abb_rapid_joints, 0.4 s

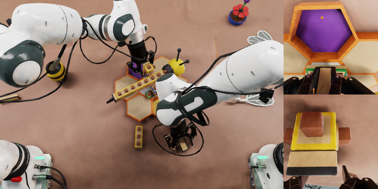R joints 50 26 15 -131 24 121 22, 52 -152 19, -61 -28 -74, 42 -91 0, 69. L joints -32 41 -13 -93 -22 121 -58, 393 15 67, -43 -25 -87, 49 -87 0, 31. Camera -89 19 1042, 36 1 -93, 0 -100 -2
T_ROB_R: MoveAbsJ [50.0,26.3,14.5,-130.9,23.6,121.0,22.3], vmax, fine, tool0;
T_ROB_R: g_MoveTo 69.4;
T_ROB_L: MoveAbsJ [-32.4,40.7,-13.0,-93.3,-22.0,121.4,-58.4], vmax, fine, tool0;
T_ROB_L: g_MoveTo 31.3;

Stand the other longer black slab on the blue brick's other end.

T_ROB_R: MoveAbsJ [50.1,25.7,14.2,-131.1,23.6,120.8,22.3], vmax, fine, tool0;
T_ROB_R: g_MoveTo 69.7;
T_ROB_L: MoveAbsJ [-32.5,40.8,-12.9,-93.4,-22.0,121.9,-58.6], vmax, fine, tool0;
T_ROB_L: g_MoveTo 0.4;
